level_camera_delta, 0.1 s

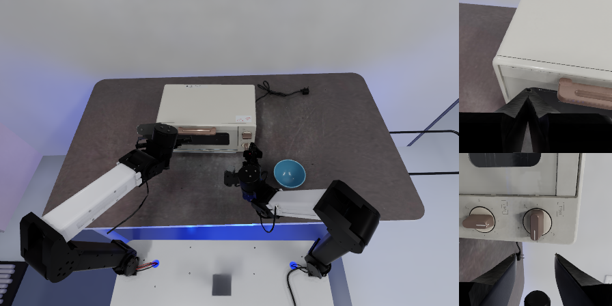R 68 704 463, 5 15 99, 3 -99 15, 36. L -222 650 490, -13 50 86, 99 1 14, 0. Camera 865, -1 84 54, 100 2 0

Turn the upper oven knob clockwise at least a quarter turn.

R500503503504497495499 L501503499498501500500
